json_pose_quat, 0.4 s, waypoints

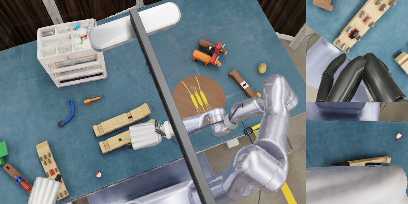R 256 15 110, -3 21 -98, 0 98 21, 31, tips -14 96 114, -32 119 142, -31 74 86, -43 74 67, -58 71 57. L 212 335 104, 15 -24 -96, 74 -62 27, 38, tips 22 93 121, 45 121 143, 34 77 77, 47 83 63, 62 81 51. Camera -24 59 1262, 33 -12 -94, -35 -94 0
{"right": {"position": [0.256, 0.015, 0.110], "rotation": [0.017, 0.004, -0.994, -0.107], "gripper": 0.031, "thumb": [-0.014, 0.096, 0.114], "index": [-0.032, 0.119, 0.142], "middle": [-0.031, 0.074, 0.086], "ring": [-0.043, 0.074, 0.067], "little": [-0.058, 0.071, 0.057]}, "left": {"position": [0.212, 0.335, 0.104], "rotation": [0.139, 0.900, 0.412, 0.019], "gripper": 0.038, "thumb": [0.022, 0.093, 0.121], "index": [0.045, 0.121, 0.143], "middle": [0.034, 0.077, 0.077], "ring": [0.047, 0.083, 0.063], "little": [0.062, 0.081, 0.051]}}

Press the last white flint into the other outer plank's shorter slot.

{"right": {"rotation": [0.017, 0.004, -0.994, -0.108], "gripper": 0.038, "thumb": [-0.014, 0.097, 0.114], "index": [-0.032, 0.118, 0.142]}, "left": {"position": [0.195, 0.284, 0.087], "rotation": [0.072, 0.924, 0.302, 0.221], "gripper": 0.045, "thumb": [0.021, 0.093, 0.121]}}
